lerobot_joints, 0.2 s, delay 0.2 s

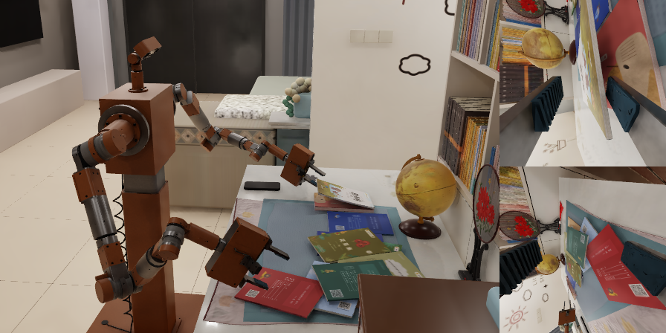R joints 116 -62 -52 -99 53 97 52, 516 -539 161, 79 29 -54, -51 -18 -84, 88. L joints -105 -48 134 -106 -3 21 45, 636 317 86, 82 -47 -34, -34 8 -94, 47. Torso joints 65. Base. Head 0 52. Camera 604 -1717 877, -12 93 -34, 99 13 0
{"right_j1.pos": 116.0, "right_j2.pos": -62.3, "right_j3.pos": -52.0, "right_j4.pos": -98.5, "right_j5.pos": 53.3, "right_j6.pos": 96.7, "right_j7.pos": 51.7, "right_grip.pos": 100, "left_j1.pos": -105.0, "left_j2.pos": -48.3, "left_j3.pos": 134.0, "left_j4.pos": -106.1, "left_j5.pos": -3.4, "left_j6.pos": 21.2, "left_j7.pos": 44.8, "left_grip.pos": 54, "t1.pos": 65.1, "forward.pos": 0.0, "left.pos": 0.0, "turn_left.pos": 0.0, "pan.pos": 0.0, "tilt.pos": 52.0}

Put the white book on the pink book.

{"right_j1.pos": 116.0, "right_j2.pos": -62.3, "right_j3.pos": -52.0, "right_j4.pos": -98.5, "right_j5.pos": 53.3, "right_j6.pos": 96.7, "right_j7.pos": 51.7, "right_grip.pos": 100, "left_j1.pos": -106.4, "left_j2.pos": -47.2, "left_j3.pos": 136.8, "left_j4.pos": -106.1, "left_j5.pos": -3.0, "left_j6.pos": 22.6, "left_j7.pos": 46.9, "left_grip.pos": 100, "t1.pos": 65.1, "forward.pos": 0.0, "left.pos": 0.0, "turn_left.pos": 0.0, "pan.pos": 0.0, "tilt.pos": 51.9}
